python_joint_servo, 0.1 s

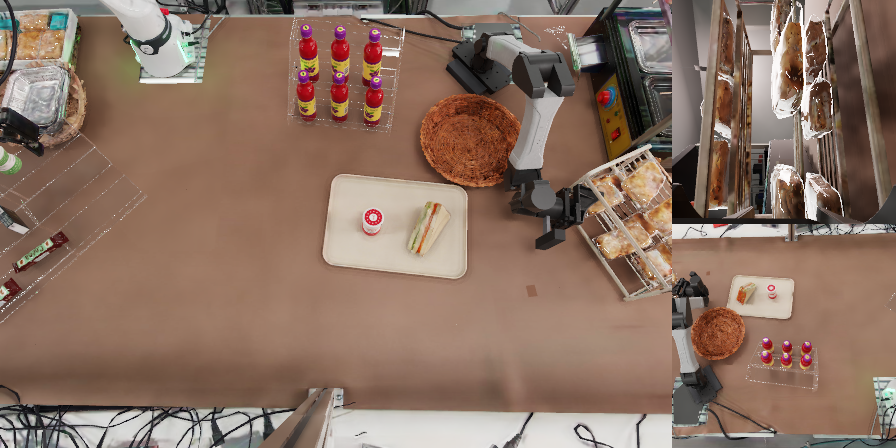R joints 59 145 86 46 -77 78, 95 502 97, -73 68 -5, 3 -4 -100, 53. Camera 844 473 1049, -18 -28 -94, -83 56 -1
arm.servo_j([1.034, 2.523, 1.498, 0.800, -1.346, 1.354])
arm.gripper.move(0.053)

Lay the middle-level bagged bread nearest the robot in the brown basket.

arm.servo_j([1.032, 2.535, 1.499, 0.796, -1.345, 1.353])
arm.gripper.move(0.054)
